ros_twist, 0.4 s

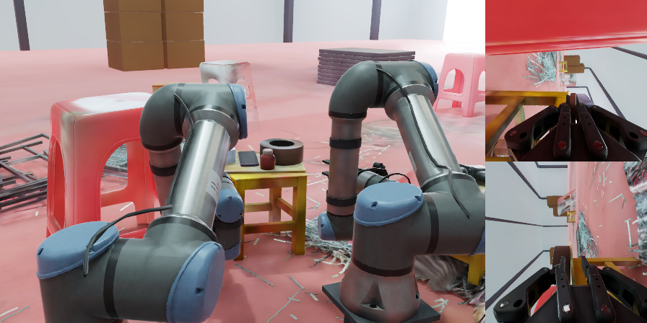R 577 -474 280, 99 14 -1, -1 0 -100, 34. L 676 -125 277, 99 -13 0, 0 0 100, 9. Camera -659 247 730, 90 -32 -29, -33 -94 0

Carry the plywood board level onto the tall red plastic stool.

right_twist: {linear: {x: 0.000, y: 0.000, z: 0.000}, angular: {x: 0.00, y: 0.00, z: 0.00}}
right_gripper: {position: 0.034}
left_twist: {linear: {x: -0.057, y: -0.011, z: -0.001}, angular: {x: 0.00, y: 0.00, z: 0.00}}
left_gripper: {position: 0.000}
